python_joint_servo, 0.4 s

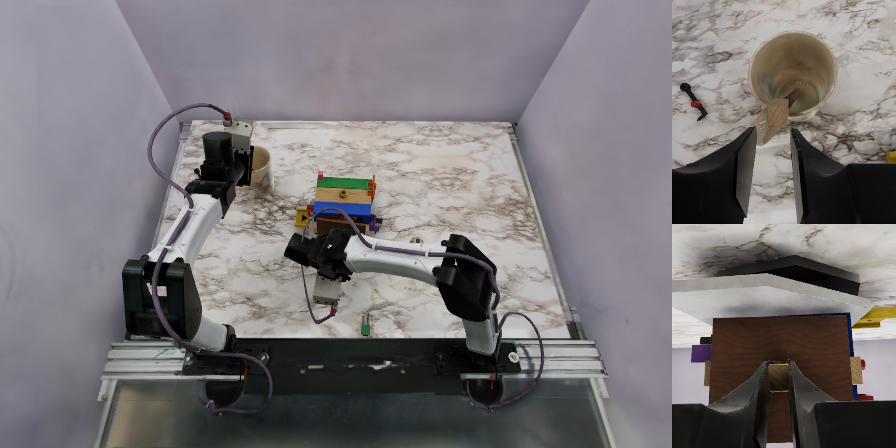R joints 66 113 88 -55 30 -107, 267 30 99, 50 -8 -86, 16 99 0, 14. L joints -5 85 64 -9 -2 8, 443 283 188, 86 -3 -50, -12 -98 -14, 27. Camera -162 46 951, 50 -1 -87, -1 -100 1
right.servo_j([1.160, 1.979, 1.529, -0.965, 0.519, -1.863])
right.gripper.move(0.014)
left.servo_j([-0.081, 1.491, 1.120, -0.152, -0.031, 0.132])
left.gripper.move(0.027)

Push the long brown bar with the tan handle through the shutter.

right.servo_j([1.143, 1.984, 1.531, -0.952, 0.512, -1.885])
right.gripper.move(0.000)
left.servo_j([-0.081, 1.491, 1.120, -0.152, -0.032, 0.132])
left.gripper.move(0.028)
